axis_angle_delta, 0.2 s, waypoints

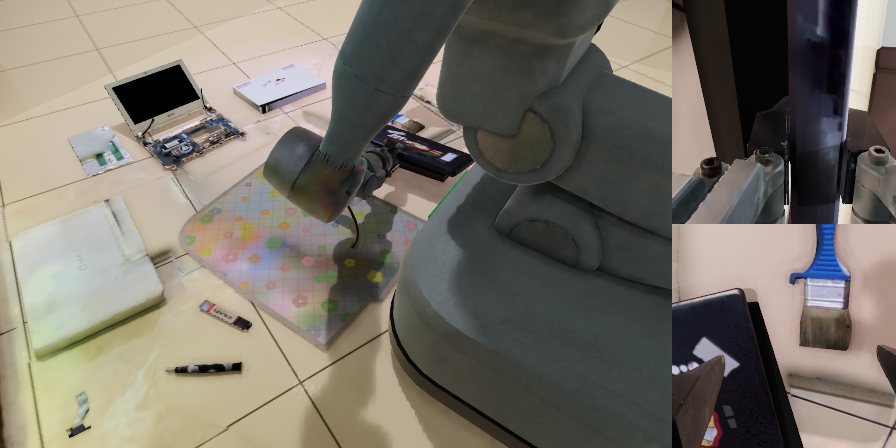R 389 -475 190, -1 31 -95, -12 -94 -30, 77. L 250 -231 85, 2 -94 -34, 1 -34 94, 17. Camera -158 628 775, 41 -56 -72, -81 -59 0

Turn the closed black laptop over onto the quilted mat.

right position: 0.0 0.0 0.0; gripper: 7.8
left position: 0.2 -1.3 2.9; rotation: 1.00 0.01 -0.01 4.4; gripper: 0.0
